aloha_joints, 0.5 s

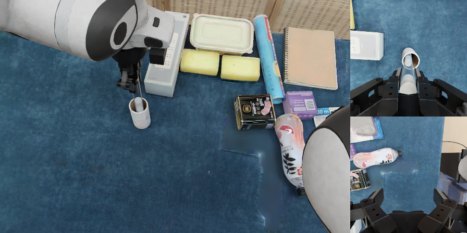R joints -1 -40 1 -153 0 112 46, 327 -253 299, -3 0 -100, -100 2 3, 85. L joints -8 10 -8 -122 0 128 31, 526 99 185, -7 0 -100, -100 4 7, 20. Camera 177 -32 772, 42 5 -91, 11 -99 0
[-0.134, 0.170, -0.142, -2.128, 0.003, 2.227, 0.549, 0.24, -0.012, -0.689, 0.013, -2.673, 0.007, 1.950, 0.795, 1.00]

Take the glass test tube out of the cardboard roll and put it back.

[-0.135, 0.187, -0.141, -2.132, 0.008, 2.248, 0.543, 0.00, -0.012, -0.689, 0.013, -2.673, 0.007, 1.950, 0.795, 1.00]
